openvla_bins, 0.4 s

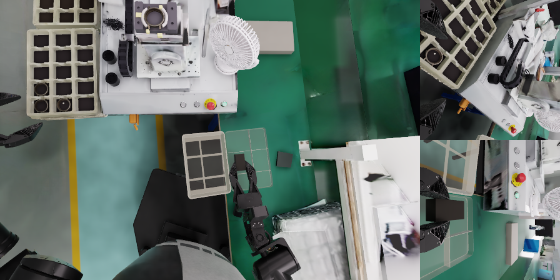R 109 88 829, -13 -87 47, 99 -10 8, 34. L -485 -85 634, 59 -48 65, 66 75 -4, 92. Camera 884, 7 -9 -99

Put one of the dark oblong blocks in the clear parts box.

126 130 132 113 130 128 54 128 128 128 128 128 128 255
